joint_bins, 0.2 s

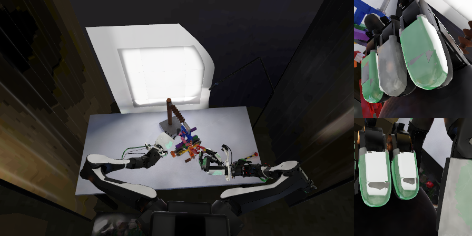R joints -62 -21 26 122 -72 37, 275 -84 307, 74 44 -50, 52 -85 2, 13, tips 45 96 72, 49 57 76, 24 79 11, 36 79 -5, 51 78 -21. L joints 40 -42 29 -35 -41 113, 373 116 164, 18 -39 -90, 84 -42 35, 57, tips 19 -117 70, 20 -32 74, 16 -78 7, 32 -76 -5, 50 -74 -17. Camera -192 45 1306, 56 2 -83, 3 -100 0

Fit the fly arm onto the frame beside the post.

137 113 135 126 140 132 0 128 128 128 128 128 128 128 128 128 128 128 128 128 128 128 128 128 128 128 128 128 143 128 128 128 128 128 128 128 128 128 128 128 128 128 128 128
